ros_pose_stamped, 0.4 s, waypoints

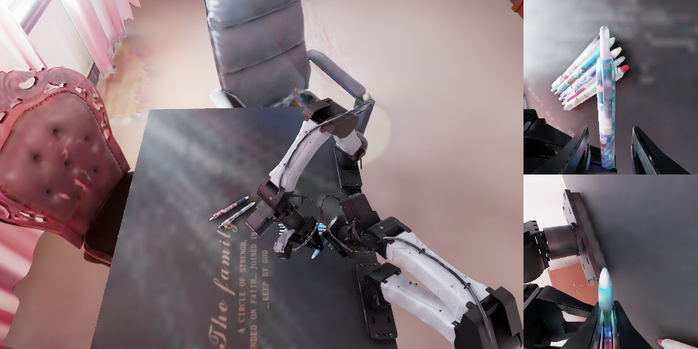R 149 97 72, -67 54 -50, 37 -33 -87, 10. L 118 76 72, 38 -31 -87, -67 55 -49, 36. Camera 316 455 948, -1 -57 -82, -100 2 0
right_pose: {position: {x: 0.1493, y: 0.0967, z: 0.0716}, orientation: {x: -0.786, y: -0.364, z: 0.221, w: 0.448}}
right_gripper: {position: 0.0095}
left_pose: {position: {x: 0.1185, y: 0.0757, z: 0.0722}, orientation: {x: -0.414, y: 0.874, z: -0.230, w: 0.107}}
left_gripper: {position: 0.0361}

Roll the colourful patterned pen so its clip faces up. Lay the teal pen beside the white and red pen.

right_gripper: {position: 0.0032}
left_pose: {position: {x: 0.1191, y: 0.0757, z: 0.0730}, orientation: {x: -0.414, y: 0.874, z: -0.230, w: 0.107}}
left_gripper: {position: 0.0042}
